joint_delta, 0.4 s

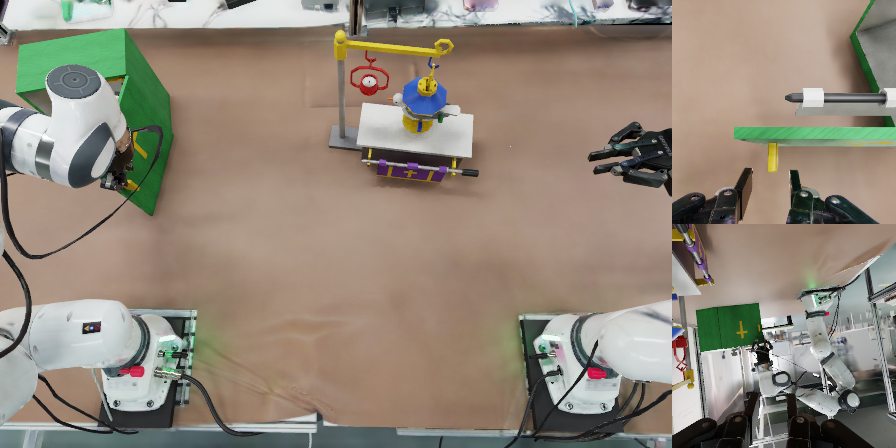R joints 13 -27 -43 -149 46 83 58, 306 -445 371, -10 97 -21, -99 -7 14, 24. L joints 7 -30 -17 -157 9 127 -97, 361 525 231, 3 30 -95, 99 -11 0, 32. Camera -38 26 1051, 32 2 -95, 0 -100 -2

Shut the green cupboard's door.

R500500500500500500500499 L515530499473519560489499
